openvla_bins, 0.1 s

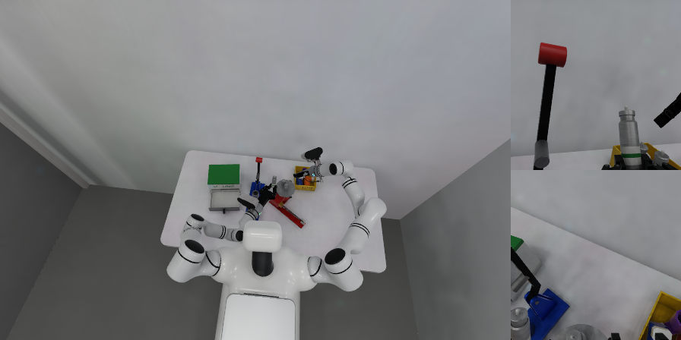R 227 19 1379, -34 8 94, 88 -32 35, 41. L 90 86 1366, 55 -63 56, 83 33 -44, 21. Camera 1379, 0 -51 -86

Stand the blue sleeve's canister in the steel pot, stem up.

121 129 120 126 122 127 165 128 128 128 128 128 128 36
